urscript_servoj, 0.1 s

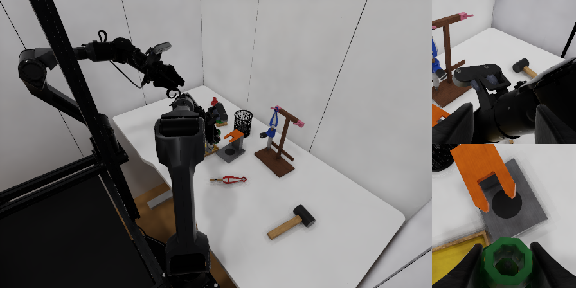R joints 57 114 -85 -38 54 101, 329 19 141, 56 -1 -83, -34 -91 -22, 30. L joints -7 57 -49 -68 56 73, 237 105 347, 43 -83 -35, -85 -50 14, 40. Camera -83 -512 696, 46 59 -67, 79 -61 0
servoj([1.0020, 1.9870, -1.4902, -0.6648, 0.9458, 1.7694]) # right
rq_move(177) # right
servoj([-0.1191, 0.9885, -0.8607, -1.1938, 0.9737, 1.2811]) # left
rq_move(154) # left

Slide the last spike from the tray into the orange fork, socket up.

servoj([1.0316, 2.0037, -1.4496, -0.8409, 0.9452, 1.7689]) # right
rq_move(255) # right
rq_move(152) # left
